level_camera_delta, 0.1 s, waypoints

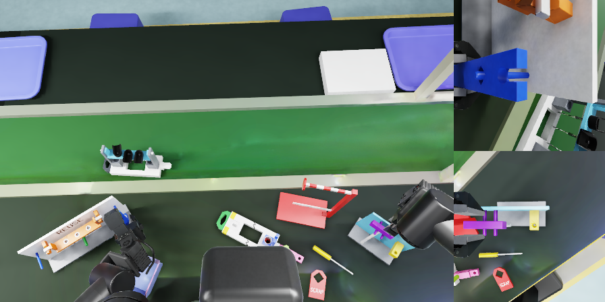R 458 1031 191, -8 99 -10, -61 -13 -78, 27. L -362 1203 239, -39 71 59, 84 0 55, 29. Camera 1252, -2 92 38, 100 2 0

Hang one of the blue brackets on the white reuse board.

R500500500500501500501 L495503508500500500471
